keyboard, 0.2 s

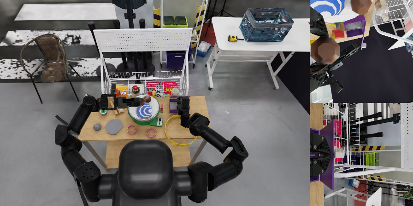R 196 1126 777, 0 37 93, 100 -1 0, 0. L -68 1042 686, 95 23 19, 27 -93 -23, 52. Camera 1361, 1 84 55, 100 -1 0

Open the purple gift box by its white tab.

R> r4 w26 L> d6 r10 s8 k3 q2 l7 x10
